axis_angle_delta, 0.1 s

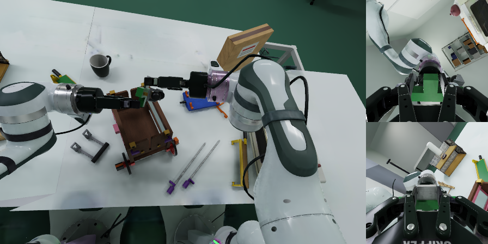R 481 16 431, 8 98 -15, 55 -17 -81, 40. L 427 42 395, -10 -98 17, 56 -20 -80, 48. Camera 150 11 868, 43 -18 -89, -2 -98 19

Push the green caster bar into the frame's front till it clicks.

right rotation: -0.94 0.25 0.24 0.2; gripper: 0.1
left position: 0.5 -0.6 0.1; rotation: 0.94 -0.06 0.35 0.7; gripper: 4.8
